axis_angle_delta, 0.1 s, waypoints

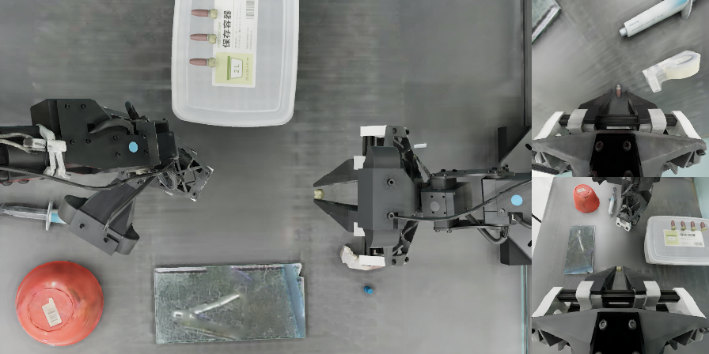R 3 -117 125, 1 72 -70, 100 -1 1, 10. L 53 90 14, -1 1 -100, 51 86 0, 25. Camera 16 12 859, 1 -8 -100, 0 -100 8

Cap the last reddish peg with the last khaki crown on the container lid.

right position: 0.0 0.1 0.0; rotation: -0.57 0.13 0.81 0.4; gripper: 0.0
left position: 0.0 0.0 -0.1; rotation: -0.04 -0.85 0.53 0.4; gripper: 0.0
